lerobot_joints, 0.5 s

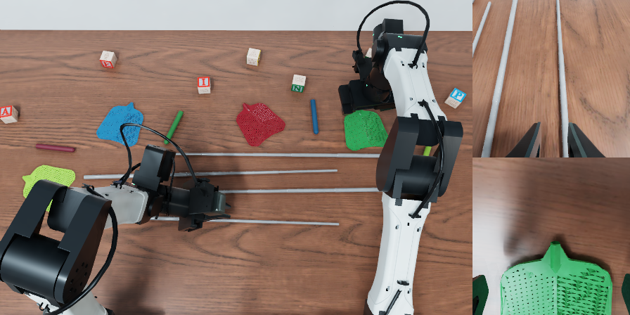R joints -5 148 131 -69 -1 -14, 512 -301 32, 8 2 -100, 14 -99 -1, 91. L joints -19 105 37 3 56 63, 253 26 45, -2 -85 -52, -100 5 -5, 20. Camera 3 -16 893, 41 2 -91, 1 -100 -2
{"right_j1.pos": -5.2, "right_j2.pos": 147.8, "right_j3.pos": 131.2, "right_j4.pos": -68.7, "right_j5.pos": -1.4, "right_j6.pos": -13.8, "right_grip.pos": 100, "left_j1.pos": -18.8, "left_j2.pos": 104.7, "left_j3.pos": 37.4, "left_j4.pos": 2.7, "left_j5.pos": 56.1, "left_j6.pos": 63.2, "left_grip.pos": 22}

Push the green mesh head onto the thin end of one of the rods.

{"right_j1.pos": -5.2, "right_j2.pos": 147.6, "right_j3.pos": 129.4, "right_j4.pos": -67.7, "right_j5.pos": -1.2, "right_j6.pos": -13.3, "right_grip.pos": 100, "left_j1.pos": -19.5, "left_j2.pos": 106.9, "left_j3.pos": 34.8, "left_j4.pos": 7.5, "left_j5.pos": 54.3, "left_j6.pos": 60.3, "left_grip.pos": 22}
